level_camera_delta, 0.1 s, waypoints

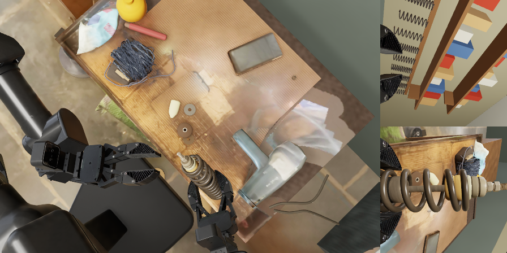R 40 936 -48, -20 48 85, 90 -25 35, 59. L -78 702 -6, 92 -38 5, -5 -24 -97, 29. Camera 1061, 0 100 10, 100 0 0

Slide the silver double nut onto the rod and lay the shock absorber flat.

R496505507492496496459 L492490502501500500501
